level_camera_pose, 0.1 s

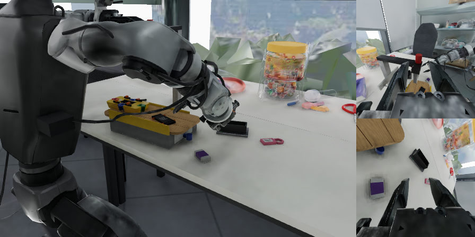R 112 272 645, 30 61 74, 72 -65 25, 40. L -103 57 776, 95 -1 -30, -30 -2 -95, 41. Camera 359, 0 38 92, 100 0 0
R528568411530561574572435525040 L474514444595499470470498405041

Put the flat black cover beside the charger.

R529570415520570568581449530052 L474514444595499470470498405042
